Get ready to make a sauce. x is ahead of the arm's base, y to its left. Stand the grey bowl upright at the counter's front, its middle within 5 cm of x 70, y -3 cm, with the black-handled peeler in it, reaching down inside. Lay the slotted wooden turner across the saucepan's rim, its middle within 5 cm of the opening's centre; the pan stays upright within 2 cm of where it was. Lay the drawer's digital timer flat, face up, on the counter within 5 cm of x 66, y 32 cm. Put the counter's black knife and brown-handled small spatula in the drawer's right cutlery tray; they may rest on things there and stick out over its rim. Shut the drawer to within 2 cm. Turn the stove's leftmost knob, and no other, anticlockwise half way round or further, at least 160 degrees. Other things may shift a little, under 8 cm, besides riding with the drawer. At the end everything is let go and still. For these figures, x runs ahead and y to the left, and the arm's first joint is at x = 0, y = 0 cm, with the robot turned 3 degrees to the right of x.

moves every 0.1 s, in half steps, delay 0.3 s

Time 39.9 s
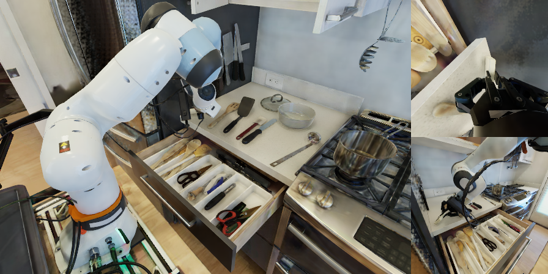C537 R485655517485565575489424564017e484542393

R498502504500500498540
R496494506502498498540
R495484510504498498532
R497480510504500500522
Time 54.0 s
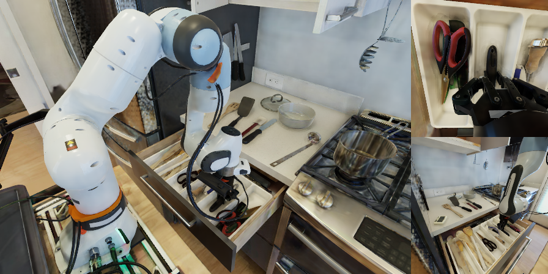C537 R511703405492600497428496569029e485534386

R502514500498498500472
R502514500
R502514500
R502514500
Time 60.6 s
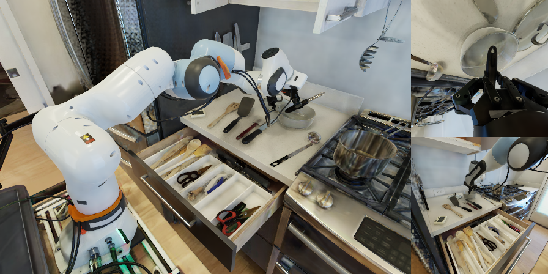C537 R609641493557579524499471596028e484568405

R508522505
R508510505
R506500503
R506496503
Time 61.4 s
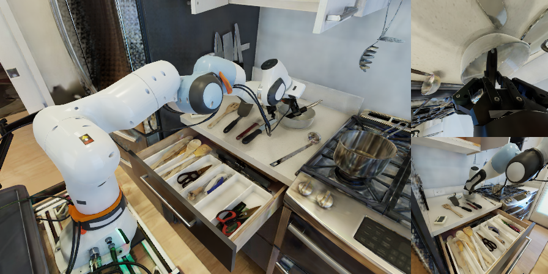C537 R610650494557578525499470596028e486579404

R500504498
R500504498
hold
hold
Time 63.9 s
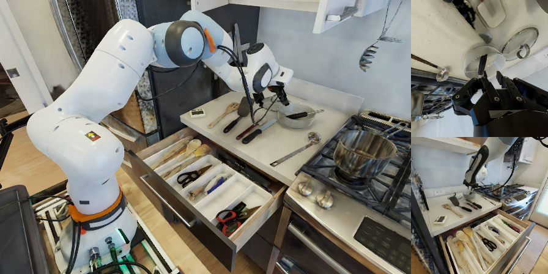C537 R589638490551582527490475596032e474543405

R342512448455422538500
R354518449457426534500
R368524450459430533500
R401522457468446523500
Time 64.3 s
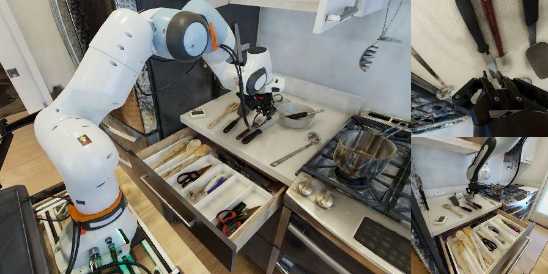C537 R566649482523595519460492591032e476535398

R431514464477460516500
R466504473487476507500
R488498479494486503500
R500494482496492500500
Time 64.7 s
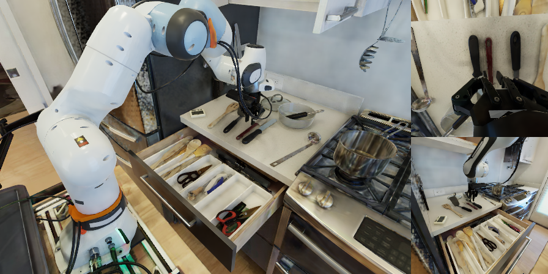C537 R547653477502600504434498575032e475532396

R501494484496494500500
R501494486
R501494488
R501494490
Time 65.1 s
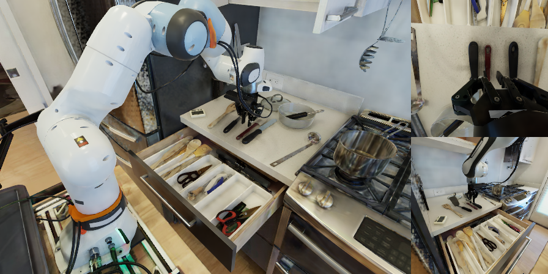C537 R544654476499600501429499570032e475532396

R501494492
R499494494
R496494496
R496496498
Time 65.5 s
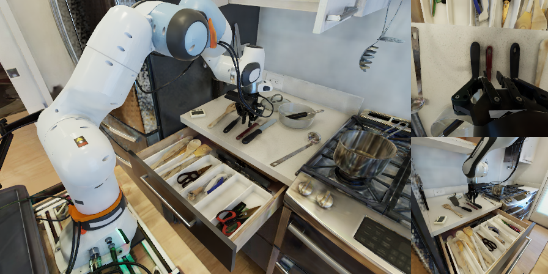C537 R544654475500600500428500569032e475532395

R496500498
R496502496
R496502496
hold
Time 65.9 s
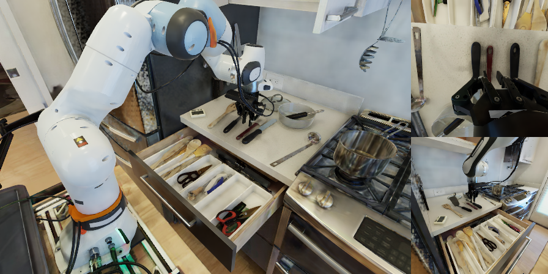C537 R544653475500600500428500569032e475531395

hold
hold
hold
hold
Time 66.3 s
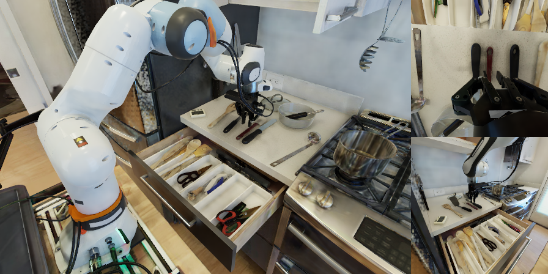C537 R543653474499600499428500569032e475531395

hold
R504502502
R507518507
R511534513
R513552515
R515568517
R517566517
R519558518
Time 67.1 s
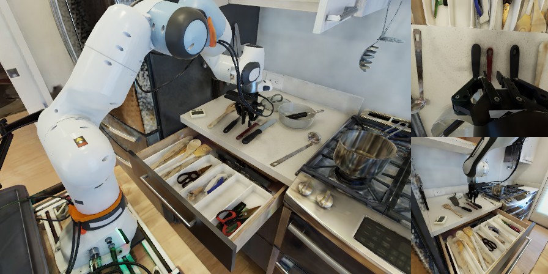C537 R543654474499600499428500569032e475531395

R519546518
R519536518
R519526518
R517520517
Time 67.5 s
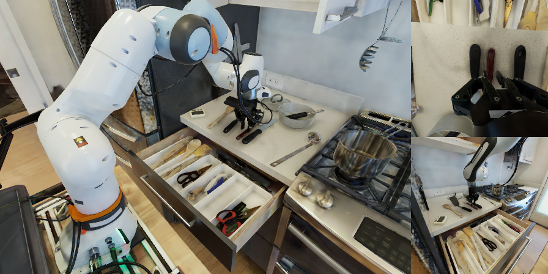C537 R543661474499600499427500569032e477535396

R517516515
R517514515
R515516515500502496468
R515516515500500496468
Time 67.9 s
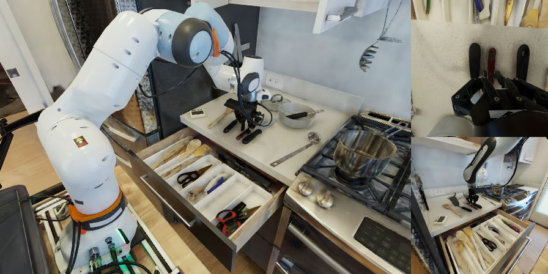C537 R543663474499600499428499569032e478537397

R513516513500502498471
R509512511500502498481
R503512506500502500482
R498512502500502500482
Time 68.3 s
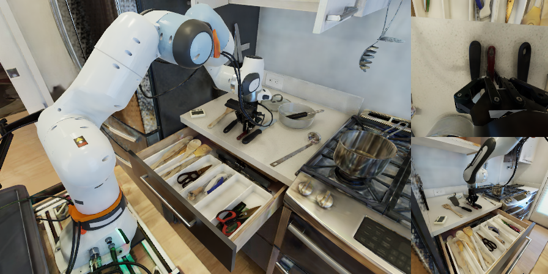C537 R545664475499600500427500569019e478537397

R496512500500502500482
R494512497
R494512497
R494512497
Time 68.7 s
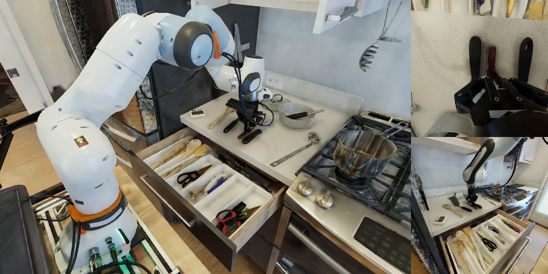C537 R546664477500600500427500569018e478538398

R494512497
R492512495
R489512491
R489512491
R489512491
R489512491
R489512491
R489512491
R489512491
R489512491
R489512491
R481496484
R474478476
R455462458
R439444439
R416434408
R398428381
R392434350
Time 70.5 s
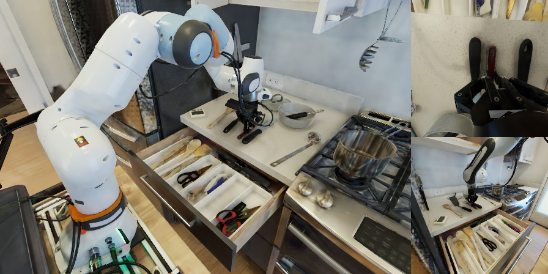C537 R545663476501600500427500569018e477536397

R393444326500506502490
R396454312500506502490
R400460309502506502490
R400464313
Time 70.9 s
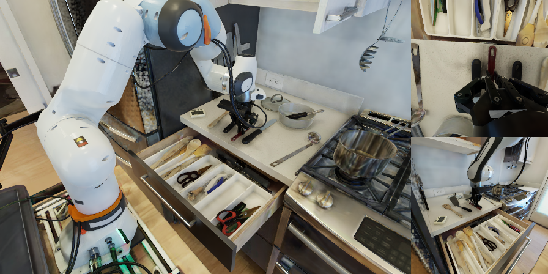C537 R535659464501600500427501569018e472525391

R401464317504504502490
R403464319
R405462321
R407464325504502500490
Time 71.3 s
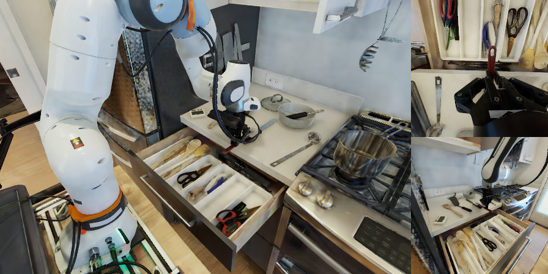C537 R526657443501600498429502571018e465513382

R408466328504504498490
R419486350
R429508371
R445544413
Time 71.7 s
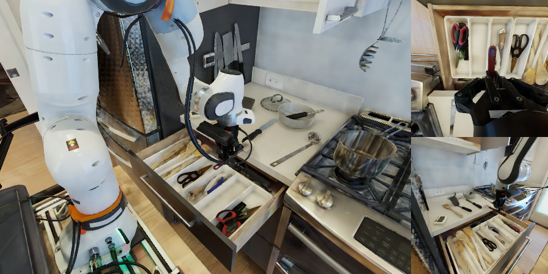C537 R516657419499600499431500572018e457505371

R463576443
R476600470
R487618483
R495628490
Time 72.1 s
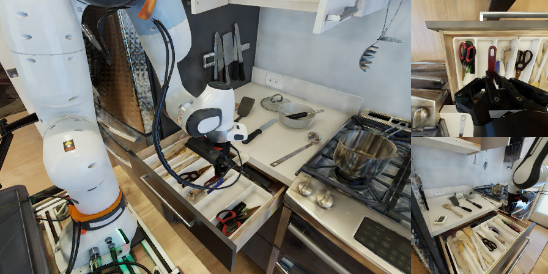C537 R507660400500600499432500573018e453502366

R500632496
R504620500
R504606500
R506582503
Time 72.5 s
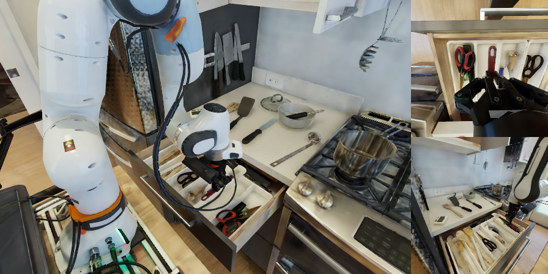C537 R504676397500600500433500574018e466511373

R506560503
R506544503
R506536503
R506530503
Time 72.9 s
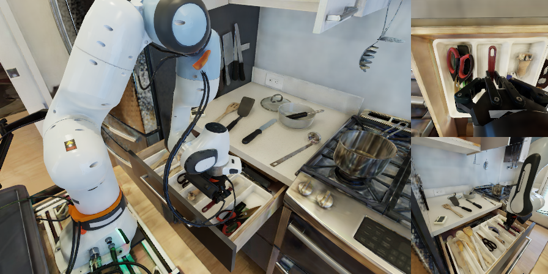C537 R504693397500600500433500574018e479524381

R504530502
R502518500
R500506498
R500496498
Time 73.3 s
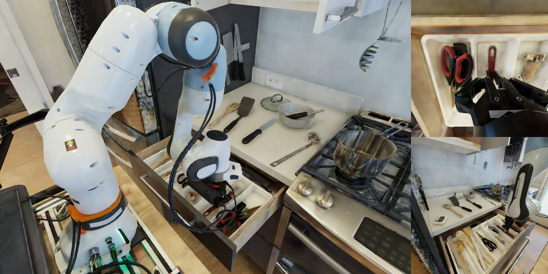C537 R505699398500600500433500574018e483531384

R498492498
R498492498500498500517
R498492498500498500517
R498492498500498500517
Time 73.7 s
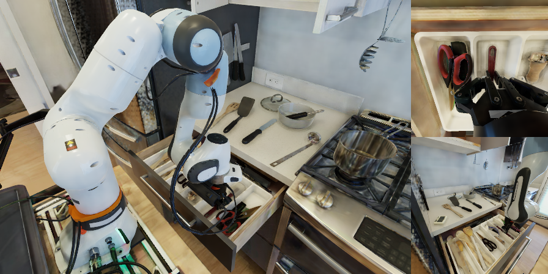C537 R506703398500600500433500574018e485534385

R498492498500498500509
R498492498
R498492498
R498492498
